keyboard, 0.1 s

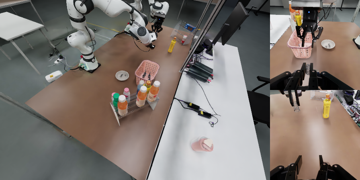R 205 602 1008, 36 71 60, 84 4 -54, 44. L 253 531 1163, -33 56 -76, -92 -1 39, 13. Camera 876, 6 81 59, 100 -7 0

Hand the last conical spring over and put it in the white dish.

R> d3 r4 w20 i1 q2 l1 L> x13
